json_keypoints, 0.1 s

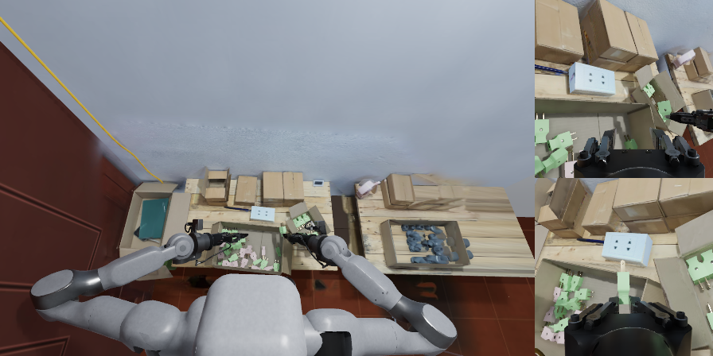R 361 -135 148, 33 57 -75, 25 -82 -51, 13. L 345 51 197, 32 -71 -63, -21 -70 69, 47. Camera 79 -49 1316, 44 0 -90, 3 -100 1
{"right": {"points": [321.4, -202.6, 238.6, 357.2, -121.3, 156.3, 365.5, -148.3, 139.8]}, "left": {"points": [306.1, 136.2, 272.4, 337.8, 27.7, 220.0, 351.5, 74.4, 174.3]}}

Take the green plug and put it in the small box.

{"right": {"points": [332.8, -218.9, 246.4, 368.4, -151.2, 153.4, 374.0, -168.5, 145.1]}, "left": {"points": [306.3, 136.4, 272.6, 337.9, 27.7, 220.4, 351.8, 74.8, 174.2]}}
